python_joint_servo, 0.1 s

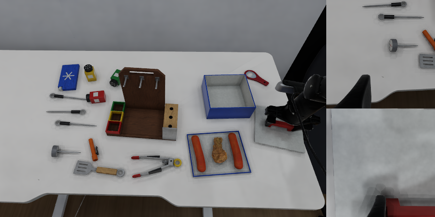R joints -11 123 -60 4 21 -1, 367 -375 26, 15 -3 -99, -22 -98 -1, 72. L joints 1 0 -30 0 74 3, 84 310 288, 75 0 -67, -1 -100 -1, 100. Camera 9 -10 634, 56 1 -83, 2 -100 0
right.servo_j([-0.186, 2.146, -1.050, 0.062, 0.374, -0.021])
right.gripper.move(0.072)
left.servo_j([0.018, 0.008, -0.516, 0.006, 1.291, 0.049])
left.gripper.move(0.100)

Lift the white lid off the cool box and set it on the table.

right.servo_j([-0.186, 2.153, -1.044, 0.061, 0.348, -0.031])
right.gripper.move(0.032)
